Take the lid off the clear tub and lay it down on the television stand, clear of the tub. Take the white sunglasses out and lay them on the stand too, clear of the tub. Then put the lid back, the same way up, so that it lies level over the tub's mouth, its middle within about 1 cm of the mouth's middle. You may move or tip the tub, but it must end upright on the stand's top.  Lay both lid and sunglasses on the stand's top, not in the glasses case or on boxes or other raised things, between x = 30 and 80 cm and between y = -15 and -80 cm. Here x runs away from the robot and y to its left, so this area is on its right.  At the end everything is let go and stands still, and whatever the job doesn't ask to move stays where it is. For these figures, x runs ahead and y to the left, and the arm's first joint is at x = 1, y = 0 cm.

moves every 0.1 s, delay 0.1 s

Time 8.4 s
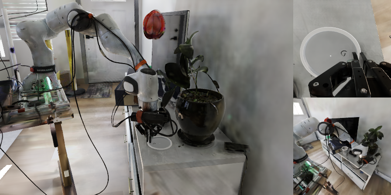C520 R501642473500600500402500522009e424507529

R503500501
R502500501
R502499501
hold
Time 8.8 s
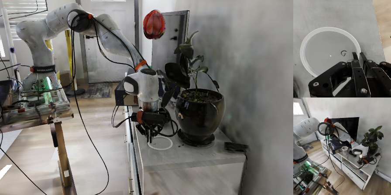C520 R502642472500600500402500522009e424507529

hold
hold
hold
hold
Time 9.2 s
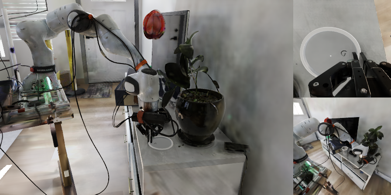C520 R502642473500600501403500522009e424508529

hold
hold
R498498499499500500518
R498496499499500500518
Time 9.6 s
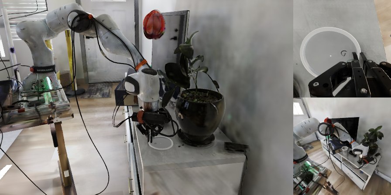C520 R502642473500600501403500523010e424508529

R498484499499500500518
R498472499499500500509
R497448503500500500500
R494427507502500500500
